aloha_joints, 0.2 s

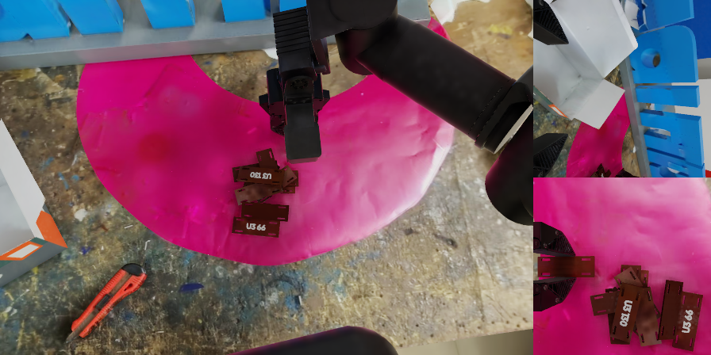R joints -69 -21 76 -62 32 -47 78, 479 -87 35, 0 0 -100, 7 100 0, 27. L joints 27 25 76 -151 9 73 -87, 262 446 297, 75 -31 -58, -38 -93 1, 103. Camera 148 -23 850, 29 -1 -96, -14 -99 -4
[0.469, 0.438, 1.329, -2.633, 0.155, 1.275, -1.511, 1.00, -1.201, -0.371, 1.320, -1.074, 0.561, -0.824, 1.370, 0.26]

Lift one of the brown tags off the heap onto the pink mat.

[0.469, 0.438, 1.329, -2.633, 0.155, 1.275, -1.511, 1.00, -1.193, -0.355, 1.331, -1.040, 0.588, -0.834, 1.337, 0.16]
